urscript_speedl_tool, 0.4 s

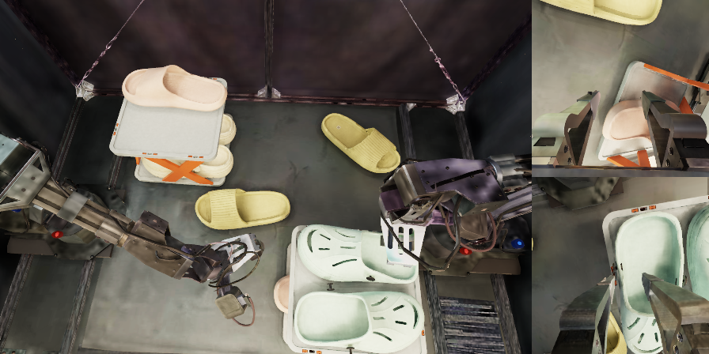R 236 590 144, 24 97 -5, -19 0 -98, 30. L -32 740 140, 53 83 19, 78 -56 28, 46. Camera 850, 0 91 40, 100 0 0

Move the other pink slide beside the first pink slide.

speedl(in_tool([0.000, 0.000, 0.000, 0.00, 0.00, 0.00]), a=5) # right
rq_move(130) # right
speedl(in_tool([-0.170, -0.045, 0.058, -0.27, -0.43, 0.55]), a=5) # left
rq_move(68) # left
